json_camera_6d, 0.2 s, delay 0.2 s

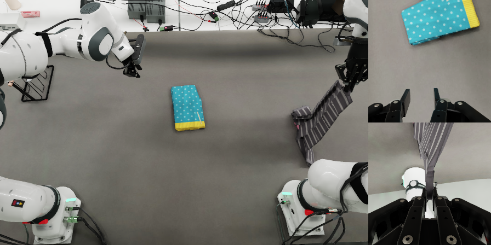R 598 -124 801, 2 87 49, 99 4 -11, 11. L -210 -231 1008, 24 38 89, -14 92 -35, 40. Camera 1043, 1 -39 -92
{"right": {"position": [0.598, -0.124, 0.801], "rotation": [0.120, -0.493, 0.862, 0.993, 0.042, -0.115], "gripper": 0.011}, "left": {"position": [-0.210, -0.231, 1.008], "rotation": [0.959, 0.040, -0.280, -0.142, 0.925, -0.353], "gripper": 0.040}}

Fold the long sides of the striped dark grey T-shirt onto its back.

{"right": {"position": [0.650, -0.173, 0.725], "rotation": [0.030, -0.446, 0.894, 0.999, -0.002, -0.034], "gripper": 0.000}, "left": {"position": [-0.210, -0.231, 1.008], "rotation": [0.959, 0.041, -0.280, -0.142, 0.925, -0.353], "gripper": 0.039}}
